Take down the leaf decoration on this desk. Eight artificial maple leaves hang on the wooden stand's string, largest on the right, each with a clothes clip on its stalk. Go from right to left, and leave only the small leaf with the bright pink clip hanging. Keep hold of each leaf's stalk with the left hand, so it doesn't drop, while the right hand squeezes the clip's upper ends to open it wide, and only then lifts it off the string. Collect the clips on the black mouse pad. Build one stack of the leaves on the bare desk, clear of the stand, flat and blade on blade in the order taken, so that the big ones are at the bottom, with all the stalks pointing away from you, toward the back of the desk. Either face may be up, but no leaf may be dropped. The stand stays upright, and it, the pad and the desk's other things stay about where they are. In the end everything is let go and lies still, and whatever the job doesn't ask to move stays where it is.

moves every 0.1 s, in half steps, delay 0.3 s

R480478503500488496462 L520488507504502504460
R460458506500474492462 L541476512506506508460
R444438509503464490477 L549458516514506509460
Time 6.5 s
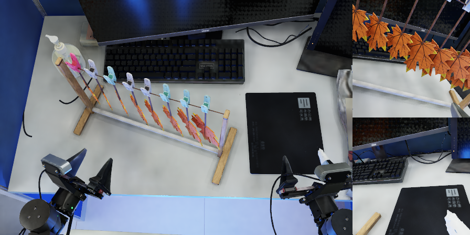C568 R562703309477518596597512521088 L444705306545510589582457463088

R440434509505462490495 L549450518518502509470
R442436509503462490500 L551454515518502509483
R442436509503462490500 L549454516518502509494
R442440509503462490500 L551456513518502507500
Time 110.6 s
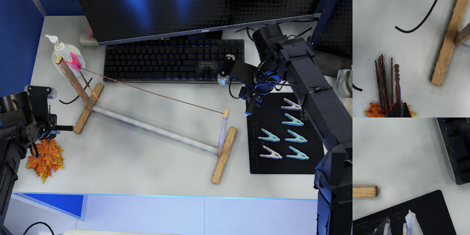C568 R529722352477597504527502596016 L403724336487588546599514501002

R551554477491500478490 L466542494469480514498
R535534484493500484490 L480530491476486509498
R527532485493500486490 L487528489478488509498
R527538483493500486490 L488528491480488509498
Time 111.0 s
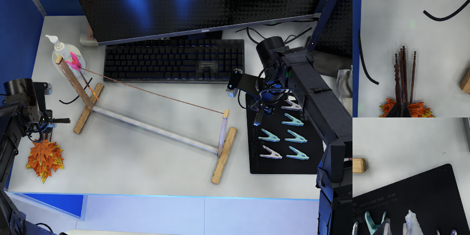C568 R538733348490600500527503596016 L395731338474592528597524510002

R527542481491500486490 L487532489478488509498
R521532485492500490490 L491524488484490507498
R517526485494500492490 L495520488488492505498
R513524485494500494490 L497518488490494504498
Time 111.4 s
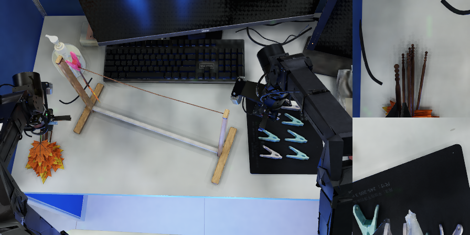C568 R542740347498600498527503596016 L393736339468593517594530514002

R513524487494500494490 L497518486490496504498
R511522487496500494490 L497516488492498502498
R511522485494500494490 L495516488492498502498
R511520487494500496490 L496516490492496502498
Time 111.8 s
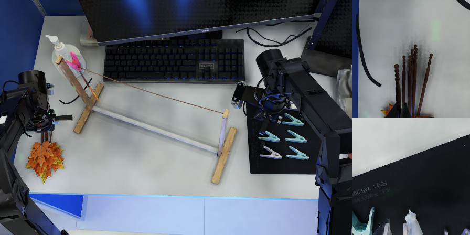C568 R543744346500600497527503596016 L393739339466593513593532515002

R511520487494500496490 L495516488492496504498
R511514487494500496490 L497512490494498504498
R509510488496502496526 L499508490494498502514
R509506488496502496526 L499506488494498502514
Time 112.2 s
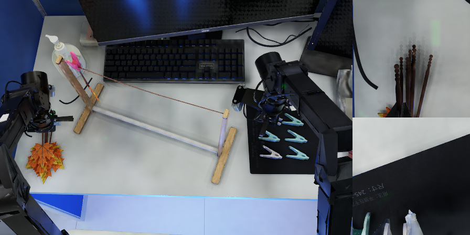C568 R544747346502600496526503596016 L392741339465593511593533516002

R509504488496502498519 L499506486494498502510
R507502490 L499504486
R505502488 L499504488
R505500490 L499504488
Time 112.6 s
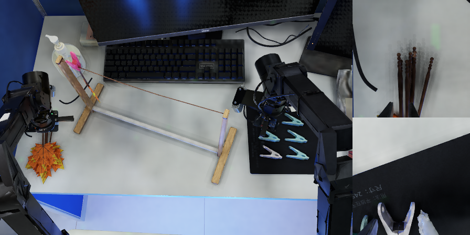C568 R544748346503600496526503596040 L392741339464593511593534516015

R504500492 L500504492
R502498496 L500502496
hold
hold
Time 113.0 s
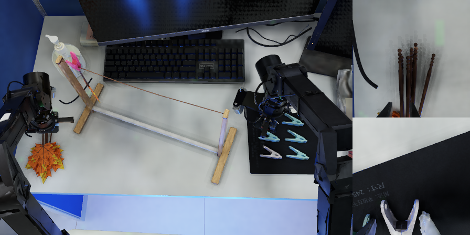C568 R545749344503600495527504596041 L392742338464593509592535516015

hold
hold
R500460500500500500509 L500460500500500500521
R500420500500500500509 L500420500500500500521
R499392482 L499392480502500500532
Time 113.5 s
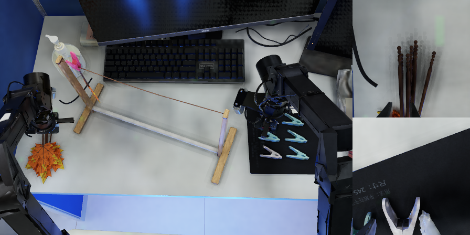C568 R545748344503600494527505596041 L392742338464593508592535516015

R498390458 L498388456500500500523
R498434464 L498432462498502498511
R497478486 L499476484
R500504498
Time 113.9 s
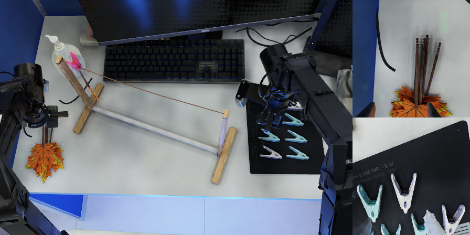C568 R545733343503600496528503596049 L392727336463593509592535517051

R498506500
R498506500
R500506500
hold
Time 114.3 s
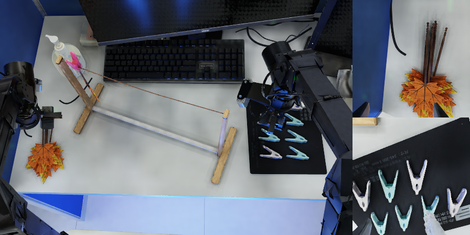C568 R545727340503600495527504596049 L392721333463593509592535516057

hold
hold
hold
hold
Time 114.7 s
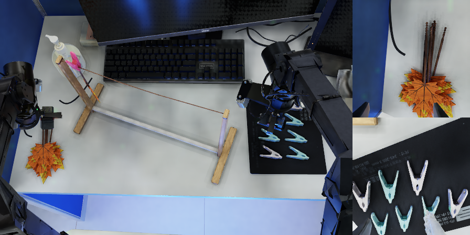C568 R545727339503600495527504596049 L392721333464593509593534516057

hold
hold
hold
hold
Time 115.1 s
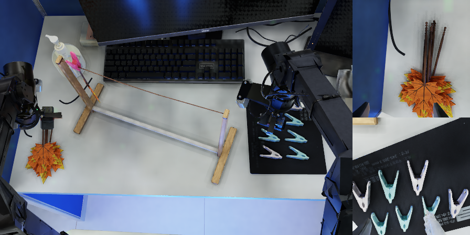C568 R545727339503600494527504596049 L392721333464593509593534516057

hold
hold
hold
hold
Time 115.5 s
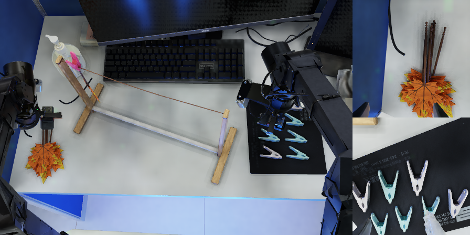C568 R545727340503600495527504596049 L392721333464593509593534516057

hold
hold
hold
hold
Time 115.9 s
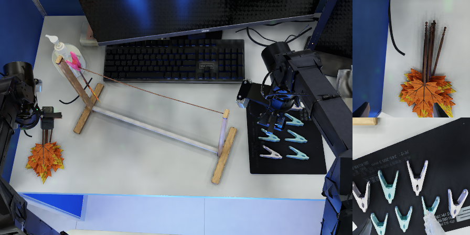C568 R545727340503600495527504596049 L392721333464593509593534516057

done
